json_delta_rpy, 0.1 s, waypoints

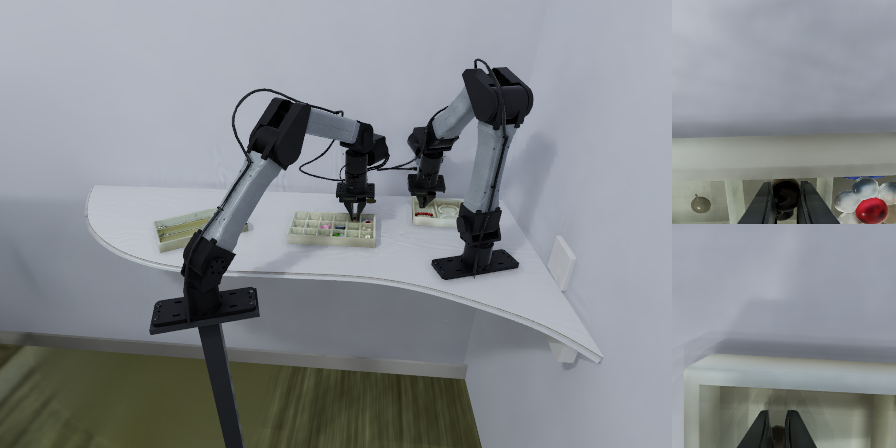R 305 -311 18, 29 -9 -95, -30 -95 0, 8. L 260 -86 29, 7 -2 -100, -32 -95 0, 12. Camera -669 202 561, 84 -21 -50, -24 -97 0

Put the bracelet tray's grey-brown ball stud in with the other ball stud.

{"right": {"position": {"x": -2.5, "y": -1.3, "z": -1.0}, "rotation": {"roll": -0.4, "pitch": 0.7, "yaw": -0.3}, "grip": 0.03}, "left": {"position": {"x": -1.0, "y": 2.2, "z": -6.7}, "rotation": {"roll": 0.4, "pitch": -0.3, "yaw": -0.2}, "grip": 0.18}}
